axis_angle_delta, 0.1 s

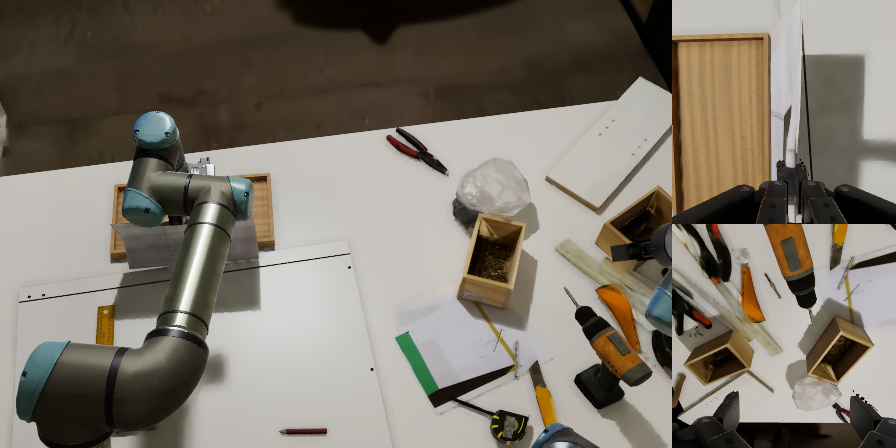R 376 -470 417, 49 -2 -87, 2 100 -1, 88. L 724 343 227, 11 -1 -99, -99 7 -11, 8. Camera -317 191 1654, 56 -9 -82, -17 -99 0

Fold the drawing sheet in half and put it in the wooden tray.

left position: 6.7 -0.1 -1.6; rotation: -0.06 -0.99 0.09 1.8; gripper: 0.0
